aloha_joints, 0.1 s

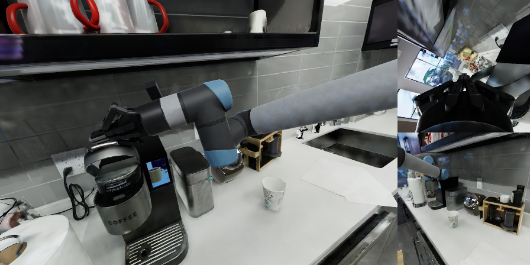R joints -151 -58 78 -185 -42 49, 527 659 611, 20 96 -18, 46 -26 -85, 1. Camera 161 547 702, 90 -29 -34, -35 -93 -12
[-2.631, -1.007, 1.360, -3.225, -0.738, 0.847, 0.02]

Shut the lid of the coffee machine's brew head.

[-2.629, -1.011, 1.370, -3.234, -0.741, 0.849, 0.00]
